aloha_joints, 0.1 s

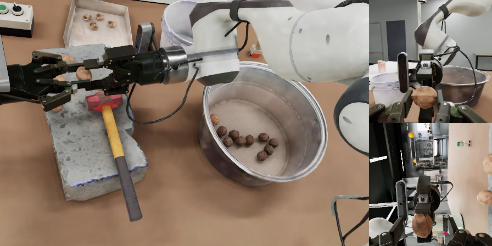R joints 33 32 -5 -111 104 97 -52, 455 13 237, -23 97 -2, 0 -1 -100, 71. L joints -94 31 58 -137 -146 97 145, 452 22 241, 24 -97 0, -97 -24 0, 40. Camera -18 11 847, 49 -28 -83, -12 -96 25
[-1.644, 0.550, 1.013, -2.386, -2.545, 1.699, 2.524, 0.46, 0.579, 0.561, -0.090, -1.932, 1.814, 1.698, -0.914, 0.80]

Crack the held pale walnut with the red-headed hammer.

[-1.672, 0.524, 1.057, -2.436, -2.505, 1.701, 2.538, 0.00, 0.593, 0.487, -0.129, -1.982, 1.724, 1.770, -0.868, 0.80]
